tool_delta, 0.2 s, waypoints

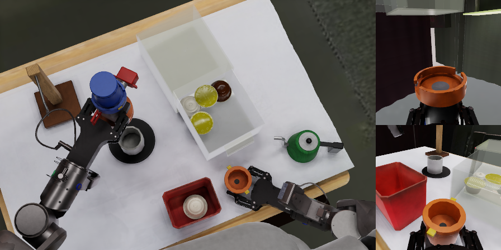R 115 1183 179, -87 28 41, 42 -2 91, 52. L -145 953 299, 46 1 89, -89 0 46, 48. Camera 1214, 0 97 26, 100 0 0

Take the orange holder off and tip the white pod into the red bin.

R494500502500500500485 L500500500500500500486
